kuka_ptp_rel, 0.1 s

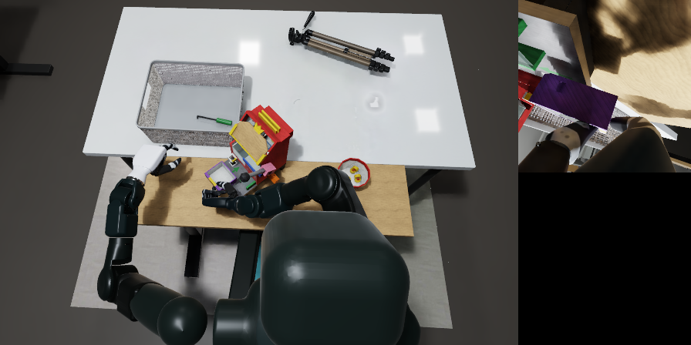R joints -93 3 115 12 -96 -5 18, 415 222 86, 72 34 -61, -63 70 -34, 8, tips -32 67 212, -23 95 205, -28 67 143, -46 80 131, -69 90 130. L joints -19 46 2 6 30 -12 -20, 502 346 142, 52 -60 -61, 85 27 46, 23, tips 8 71 218, 2 115 214, 16 73 152, 34 84 140, 58 94 142. Camera 22 49 1137, 39 3 -92, 3 -100 -1

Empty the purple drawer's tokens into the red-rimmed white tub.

R: PTP_REL {A1 0.33, A2 -0.09, A3 0.29, A4 0.49, A5 -0.35, A6 0.34, A7 -0.37}
R: GRIP(0.0)
L: PTP_REL {A1 -0.02, A2 0.01, A3 -0.04, A4 0.07, A5 -0.01, A6 -0.03, A7 0.05}
L: GRIP(19.5)
